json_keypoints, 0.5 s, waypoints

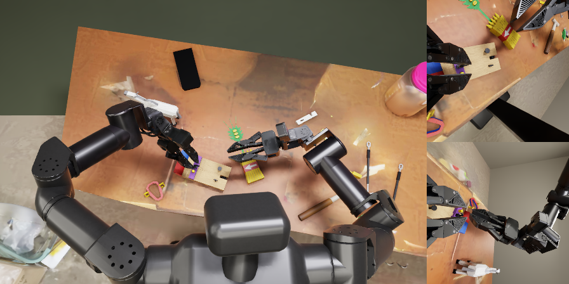R 362 -19 169, -17 95 -26, 98 17 -1, 18. L 346 117 117, -36 -47 -81, -80 60 0, 18. Camera 13 58 1315, 32 -1 -95, -1 -100 1
{"right": {"points": [381.7, -133.3, 199.8, 342.7, -22.5, 168.8, 380.4, -15.9, 168.6]}, "left": {"points": [388.3, 173.1, 213.7, 330.6, 127.8, 116.8, 360.8, 105.3, 116.7]}}

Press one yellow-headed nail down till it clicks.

{"right": {"points": [382.0, -133.1, 199.8, 342.5, -22.4, 168.9, 380.8, -15.6, 168.7]}, "left": {"points": [397.4, 144.2, 223.5, 340.9, 127.8, 117.1, 363.7, 96.4, 117.0]}}
